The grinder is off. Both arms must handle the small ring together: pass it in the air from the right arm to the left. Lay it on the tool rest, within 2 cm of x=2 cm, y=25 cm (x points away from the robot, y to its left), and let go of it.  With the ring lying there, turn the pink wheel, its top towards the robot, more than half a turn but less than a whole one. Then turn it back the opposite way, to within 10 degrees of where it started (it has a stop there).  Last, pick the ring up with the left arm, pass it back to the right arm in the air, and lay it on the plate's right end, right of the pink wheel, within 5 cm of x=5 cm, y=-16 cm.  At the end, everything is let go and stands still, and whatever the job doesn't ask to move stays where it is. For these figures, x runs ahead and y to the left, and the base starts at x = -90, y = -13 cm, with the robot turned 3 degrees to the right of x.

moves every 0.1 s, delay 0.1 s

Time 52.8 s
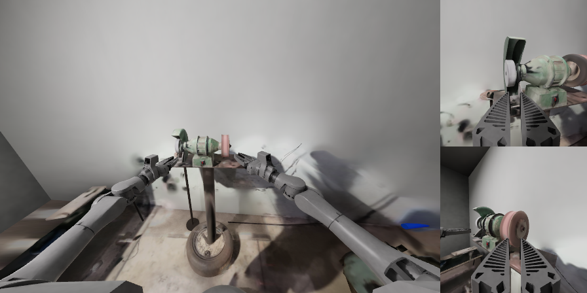C524 R524590425440498580580498560027e593596272 L427599433529507596596499471025e393579267 E500524

R504503496500500502500
R503501497e496503496
R503501500
R502503500
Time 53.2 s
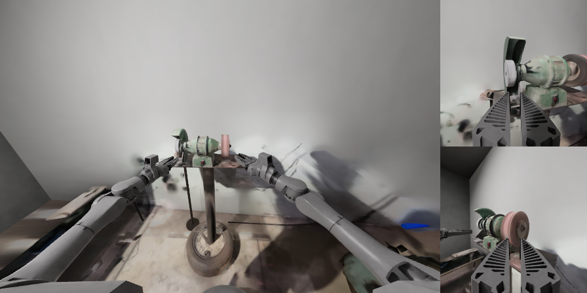C524 R525590423440496580580500560027e593596270 L427599433529507596596499471025e393579267 E500524

R503504500
R503503500
R503503501
R503503501
R503503501
R503502501
R503502501
R502502501
R502502501
R503502500
R503502501
R503502501
R502502501
R503502501
R503502500
R503502500
R503502501
R502502501
R502502501
R502502501
R502502500
R503502501
R502501501
R502501500
R502501500 L500501502
R502501501 L500502503
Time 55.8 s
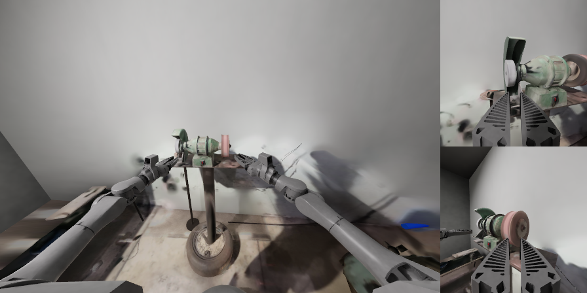C524 R525590423440496580580500560027e593597270 L427600433529507596596499471025e393579267 E500524

R502501501 L501502504
R502501500 L502501504
R502501500 L502500504
R502501501 L501500504
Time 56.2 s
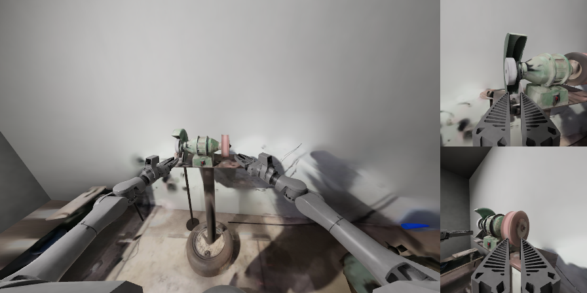C524 R525590423440496580580500560027e593597270 L427601435528508596596499472025e394579268 E500524

R502501501 L501500504
R502501500 L502501504
R502501500 L502501504
R503501501 L501500504
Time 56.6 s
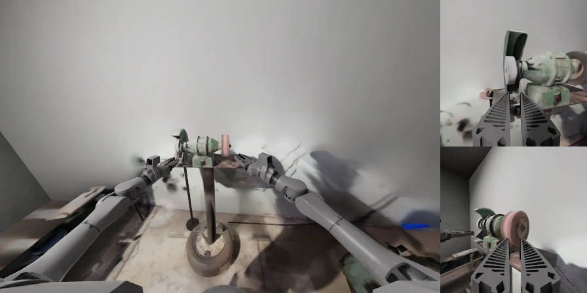C524 R525590423440496580580500560027e593597270 L427602436528508596596499472025e395580269 E500524

R502501501 L501500504
R502501500 L502500504
R502501500 L502501504
R502501501 L501500504
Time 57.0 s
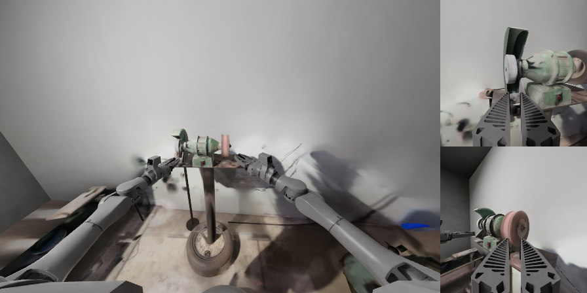C524 R525590423440496580580500560027e593597270 L428604437528508596596499472025e396580271 E500524

R502501501 L501500504
R502501500 L502500504
R502501500 L502501504
R502501501 L502501504
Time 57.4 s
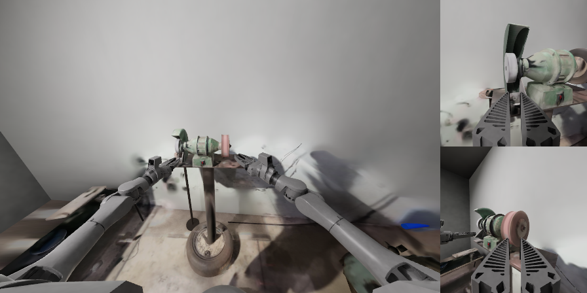C524 R525590423440496580580500560027e593597270 L428605438528508596596499472025e396581272 E500524

R502501501 L501500502
R502501500 L501501501
R502501500
R502501501
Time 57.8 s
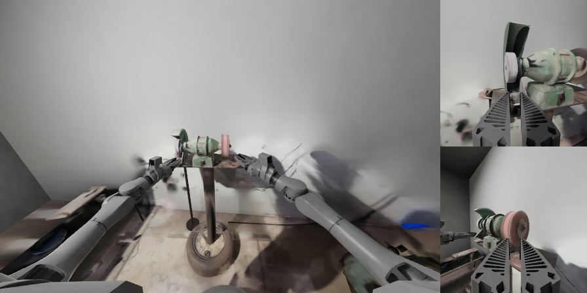C524 R525590423440496580580500560027e593597270 L428605439528507596596499472025e397581273 E500524

R502501501 L500500500
R502501500
R502501500
R502501501
R502501501 L500501500
R502501500 L500502500
R502501500
R502501501
R502501501 L500501500500500500483
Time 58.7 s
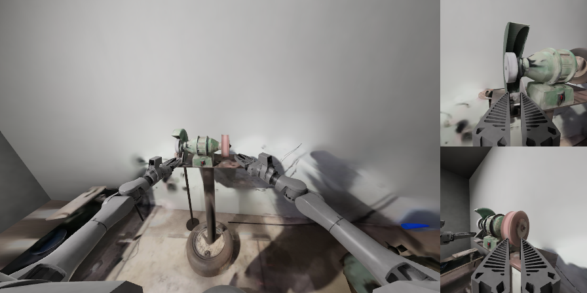C524 R525590423440496580580500560027e593597270 L428605439529507596596499471025e397581273 E500524

R502501500 L500501500500500500483
R502501500 L499502500500499500493
R502501501
R502501501
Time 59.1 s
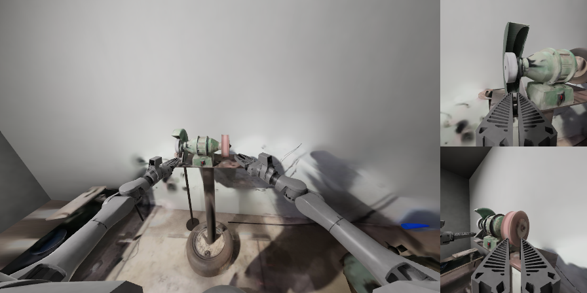C524 R525590423440496580580500560027e593597270 L428605439529506596596499471009e397581273 E500524

R502501500
R502501500
R502501501
R502501501
R502501500
R502501500
R502501501
R502501501
R502501500
R502501500
R502501501
R502501501
R502501500
R502501500
R502501501
R502501501
R502501500
R502501500
R502501501
R502501501
R502501500
R502501500
R502501501
R502501501
R502501500
R502501500
R499501499 L499496496499501499500
R496500498500500501500 L499491493498501498500
